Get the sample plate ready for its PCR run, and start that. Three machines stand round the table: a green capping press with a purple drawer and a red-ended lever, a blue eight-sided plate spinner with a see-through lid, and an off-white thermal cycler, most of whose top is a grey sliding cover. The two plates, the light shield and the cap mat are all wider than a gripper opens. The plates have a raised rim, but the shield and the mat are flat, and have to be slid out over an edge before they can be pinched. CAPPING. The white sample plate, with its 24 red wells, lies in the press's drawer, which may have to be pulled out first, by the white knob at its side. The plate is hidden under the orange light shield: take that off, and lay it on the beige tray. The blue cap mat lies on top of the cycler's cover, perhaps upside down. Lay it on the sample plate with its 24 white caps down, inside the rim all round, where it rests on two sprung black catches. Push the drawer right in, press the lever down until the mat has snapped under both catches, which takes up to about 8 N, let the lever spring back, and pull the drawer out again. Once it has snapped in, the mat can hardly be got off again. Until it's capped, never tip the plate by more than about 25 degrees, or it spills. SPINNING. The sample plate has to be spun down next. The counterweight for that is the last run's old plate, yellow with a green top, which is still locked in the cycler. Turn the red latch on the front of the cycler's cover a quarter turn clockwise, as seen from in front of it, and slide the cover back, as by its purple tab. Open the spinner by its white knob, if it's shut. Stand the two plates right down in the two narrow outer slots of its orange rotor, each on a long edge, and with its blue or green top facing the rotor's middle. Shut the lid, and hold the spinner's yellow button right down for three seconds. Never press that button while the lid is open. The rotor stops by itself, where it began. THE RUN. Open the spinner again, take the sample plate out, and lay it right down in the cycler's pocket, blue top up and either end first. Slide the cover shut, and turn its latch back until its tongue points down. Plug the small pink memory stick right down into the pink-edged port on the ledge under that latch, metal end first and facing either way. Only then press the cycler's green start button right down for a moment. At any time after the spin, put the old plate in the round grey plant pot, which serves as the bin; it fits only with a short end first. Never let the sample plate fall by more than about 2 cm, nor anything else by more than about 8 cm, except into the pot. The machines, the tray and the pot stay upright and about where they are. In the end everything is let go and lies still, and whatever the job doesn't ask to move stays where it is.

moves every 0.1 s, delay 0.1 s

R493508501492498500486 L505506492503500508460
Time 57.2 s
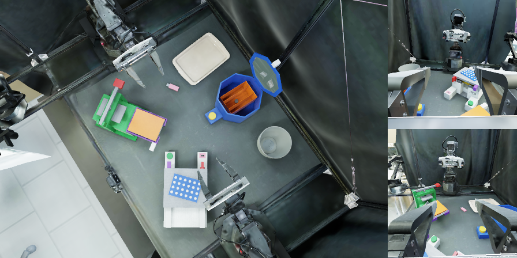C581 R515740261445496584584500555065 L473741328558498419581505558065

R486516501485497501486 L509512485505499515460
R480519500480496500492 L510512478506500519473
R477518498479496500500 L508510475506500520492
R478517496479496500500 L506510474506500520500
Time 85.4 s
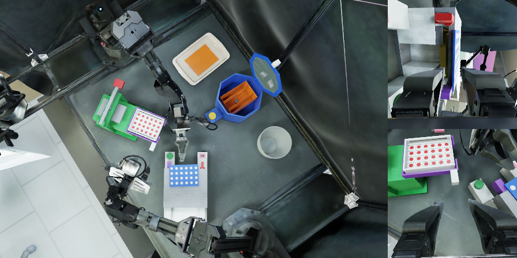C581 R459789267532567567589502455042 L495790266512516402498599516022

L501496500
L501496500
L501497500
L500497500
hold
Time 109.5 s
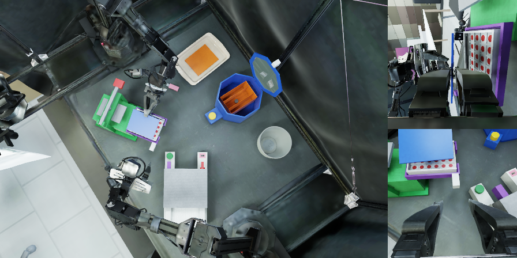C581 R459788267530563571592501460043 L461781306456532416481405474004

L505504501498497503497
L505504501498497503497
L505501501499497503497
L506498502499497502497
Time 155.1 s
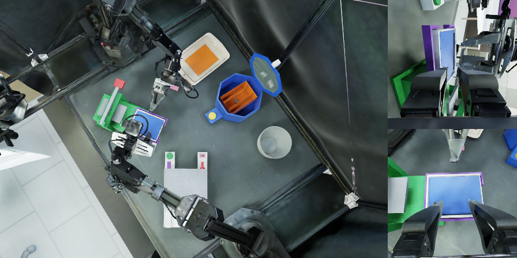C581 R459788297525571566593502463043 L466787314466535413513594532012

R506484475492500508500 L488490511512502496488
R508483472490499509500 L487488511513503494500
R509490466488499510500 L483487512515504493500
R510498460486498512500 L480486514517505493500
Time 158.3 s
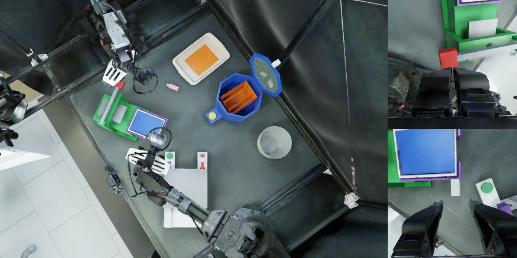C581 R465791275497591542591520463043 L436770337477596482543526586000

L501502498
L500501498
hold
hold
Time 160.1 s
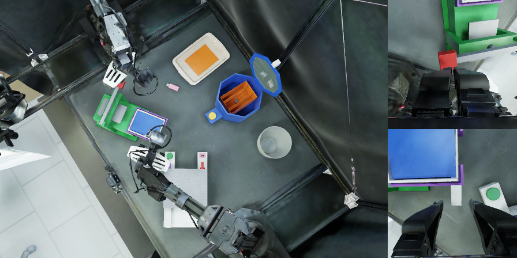C581 R464799277497591542591520463037 L436771337477596483544525586000

R500500501500500500484
hold
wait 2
R492500505500500501506
R485499507501500502500
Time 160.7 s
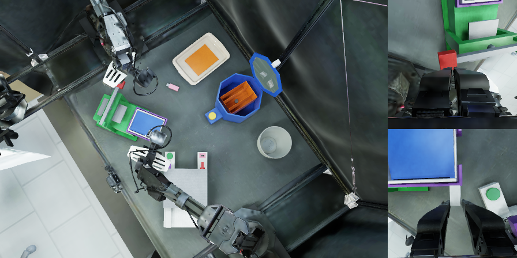C581 R464799278497591542591520463018 L436771337477596483544525586000

R480500509
R478500510501500503500
R477500510502500504500
R477500510502501504500
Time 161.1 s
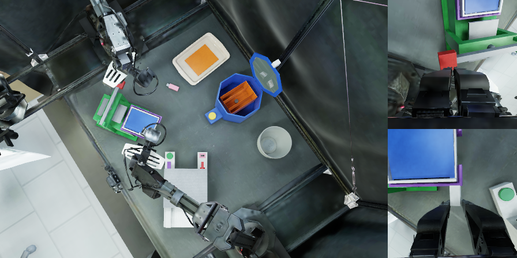C581 R458799280495590542590522463018 L436771337477596483544525586000

R476499510501501504500
R477499510501500504500
R477499510501500504500
R477498510501501504500
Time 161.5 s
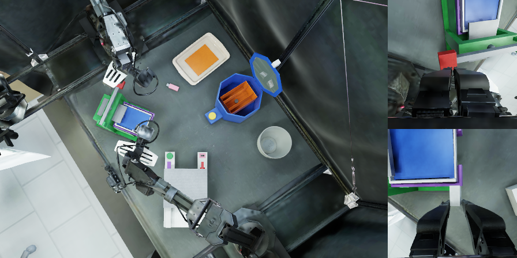C581 R452799283492590544589526463019 L436771337477596483544525586000

R477499510501500504500
R478499509502500504500
R477499509502500504500
R477499510501501504500
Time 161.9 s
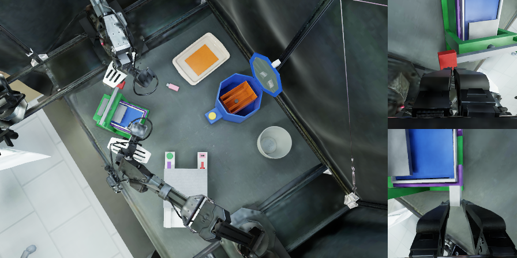C581 R443799286488588545588530464019 L436771337477596483544525586000

R478499509501501503500
R482499508501501503500
R485498506
R491498504
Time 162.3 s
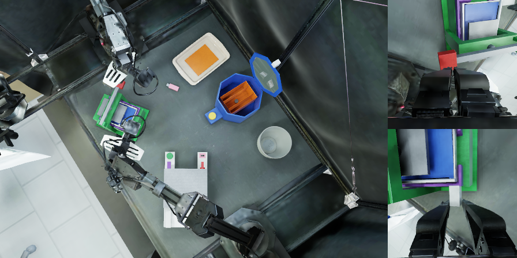C581 R437799289486587547587533464019 L436771337477596483544525586000

R492498504
R491498503500500502500
R490498504
R490498504501500503500
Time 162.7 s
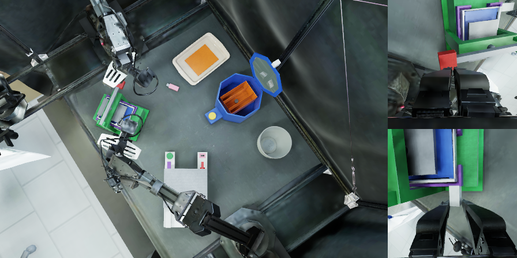C581 R434799290486587547587534464019 L436771337477596483544525586000

R490498504
R491498503
R494498503
R497498501
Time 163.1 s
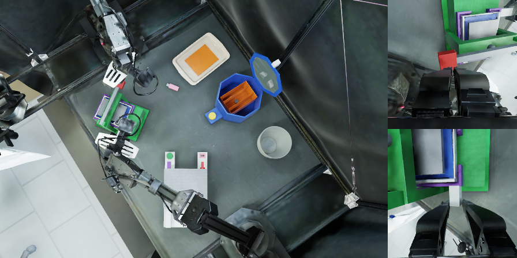C581 R432799291484587547587535464020 L436771337477596483544525586000

R498497501
R499498501
R499498501
R498498501
R498498500
R498498501
R499498500
R499498500
R499498501
R499498501
hold
R500498501
R500499501
R500497501
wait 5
L500508500
L500516500
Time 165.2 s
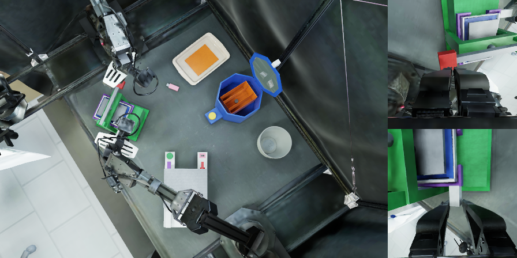C581 R431799291484587547586536464020 L436771337477596483544525586000

L499522501
L498523503
L498517504
L498515504
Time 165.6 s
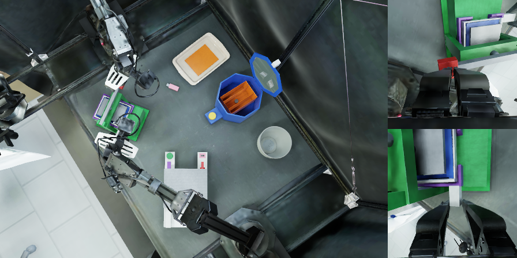C581 R431799291484587547586536464020 L437775335478596482543526586000

L497515504
L497513504
L497512503
L497513503
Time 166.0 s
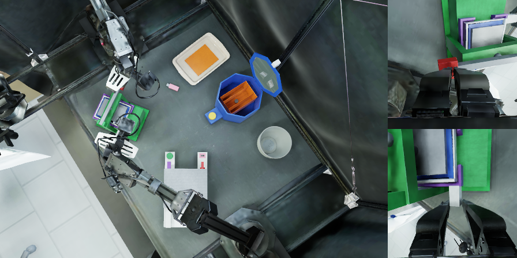C581 R431799291484587547586536464020 L437778335478596482543526586000

L497511504
L497512504
L497513504
L497512504503501501500
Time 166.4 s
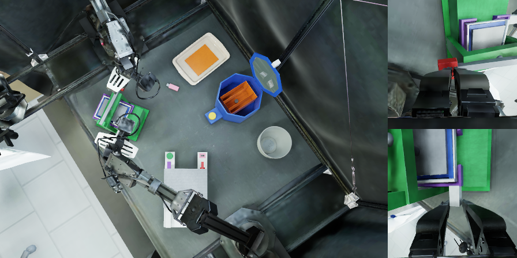C581 R431799291484587547586536464020 L437780335478596482543526586000

L497509504
L496507504
L496506504
L496506504
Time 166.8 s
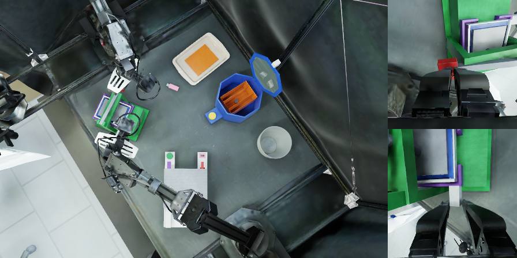C581 R431799291484587547586536464020 L437782335478596482543526586000

L497506504
L497505504
L497504504
L498503503
L498503503
L497504504
L498503503
L498503503
L498503503
L498503503
L497504504
L498503503
L498494504
L498484504
L499475504
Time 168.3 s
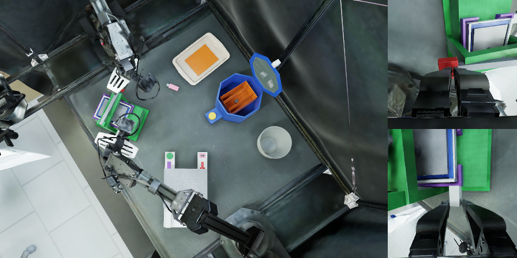C581 R431799291484587547586536464020 L437782335478596483543525586000

L502467500
L508462497499499497524
L513459496501498495524
L526476493504496491517
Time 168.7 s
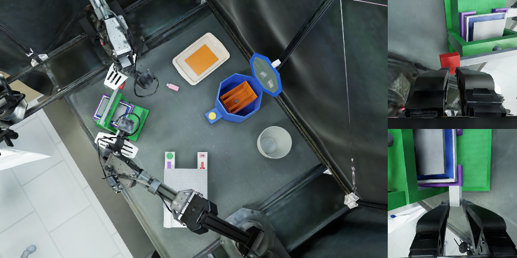C581 R431799291484587547586536464020 L437772337477597487544522587014

L535495492507495487500
L531502492506496488500
L527512493505497490500
L525520492504497490500
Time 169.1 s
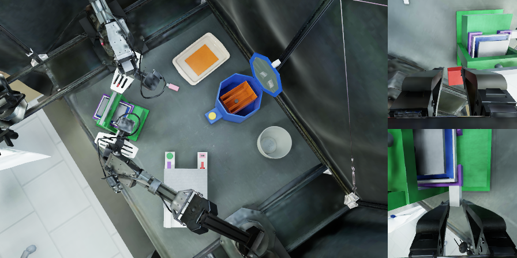C581 R431799291484587547586536464020 L446771335489599495541509591024

L527527493505496490500
L518519496503497493500
L510509499501498496500
L504501501
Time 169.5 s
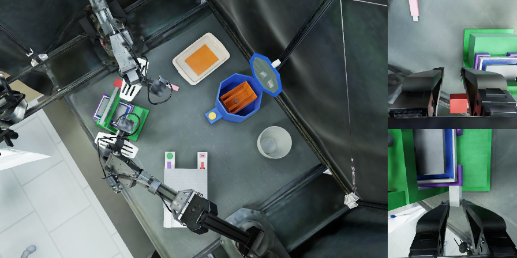C581 R431799291484587547586536464020 L453779333499600499539501592024

L502499501
L501498501
R507500497499500499500 L501498500
R515500495 L501498500
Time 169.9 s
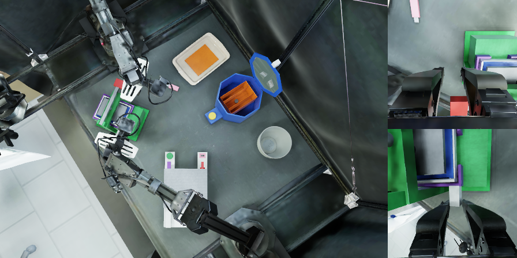C581 R431799291484587547586536464020 L453779333499600499538501593024

R522500492499500497500 L501498500
R524500490498500496500 L501498500
R525500491498500496500
R525499491499500496500
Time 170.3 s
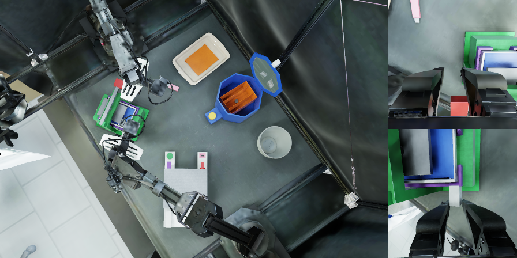C581 R437799289485588546587533464019 L453779333500600499538501593024

R525500491499501496500
R526499491499500496500
R525499491499500496500
R526500491498501496500
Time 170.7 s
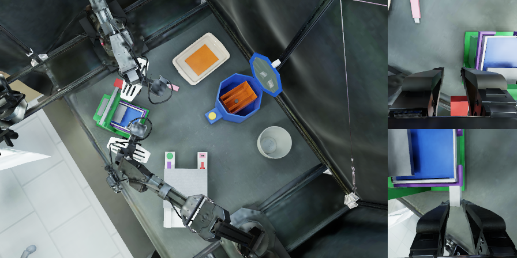C581 R444799286489589545588530464019 L453779333500600499538501593024

R525500491499500496500
R526500491499500496500
R526500492499500496500
R526500491498501496500
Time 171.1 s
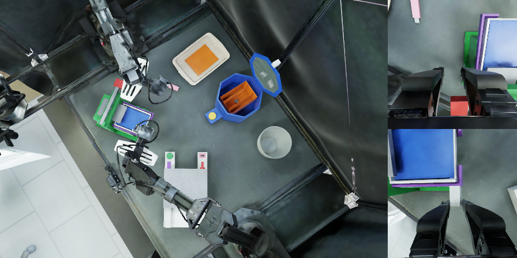C581 R452799283492590544589526464019 L453779333500600499538501593024

R519500495499501497500
R518500495499501497500
R517499494499500497500
R517500494499500497500
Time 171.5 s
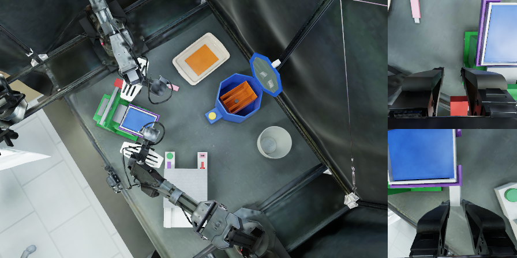C581 R457799281494590543590524463019 L453779333500600499538501593024

R513500496
R511500496
R511500496
R512500495499500497500
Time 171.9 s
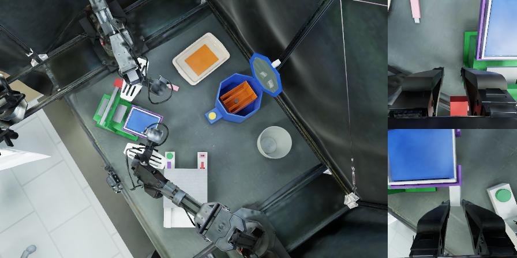C581 R461799280495591542590522462018 L453779333500600499538501593024

R511500495
R511500495
R509500495
R507500496
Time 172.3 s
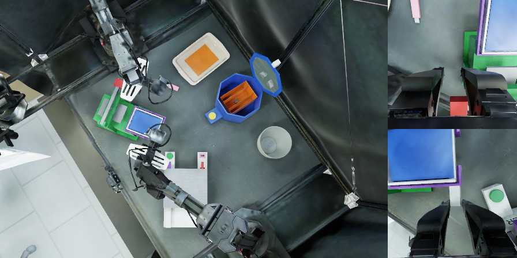C581 R463799279496591542590521462018 L453779333500600499538501593024

R505500497
R503500497
R503500498
R503501497
R502500498
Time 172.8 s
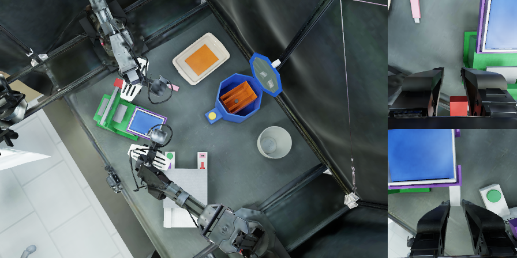C581 R464799279497591542590521462018 L453779333500600499538501593024

R502500498
hold
hold
hold
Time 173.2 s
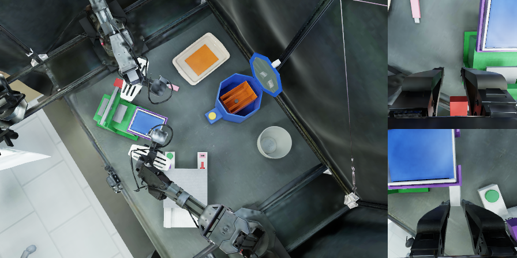C581 R465799278497591542590520462018 L453779333500600499538501593024

hold
R499500499500500499523 L506502486
R499500499500500499523 L513503473
R499505498499500499514 L516505466
R498509498 L518506463
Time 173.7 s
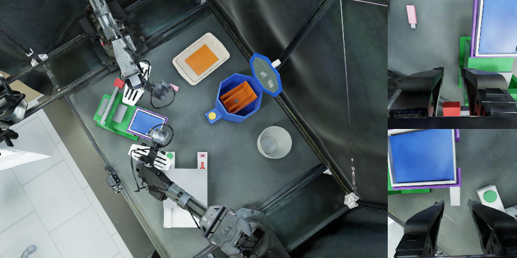C581 R466797279497590543590520462039 L456779328500600499538501593024

R498509498 L518507462
R498509498 L514506470
R500501495 L511508476
R501492493 L511510479
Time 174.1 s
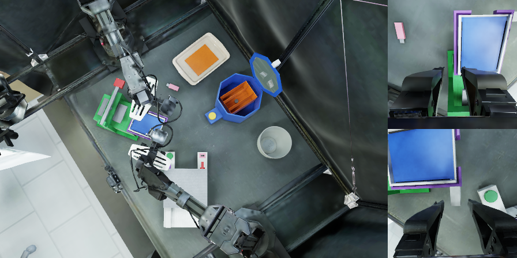C581 R465798279498591542590520462040 L461781317500600499538501593024

R502482491 L507513485
R501474489 L504513492
R500468488 L501513497
R500467487 L500512499
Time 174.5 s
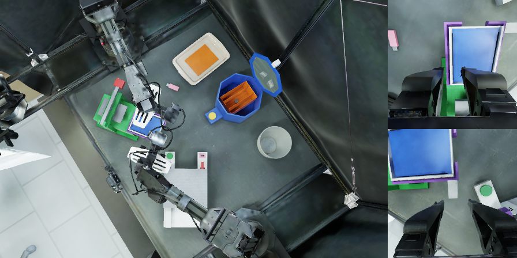C581 R466793275499591541590518461040 L464784311500600498538501593024

R500472490 L499511501
R500482495 L498513504
R501490498 L498514504
R501494500 L498514504
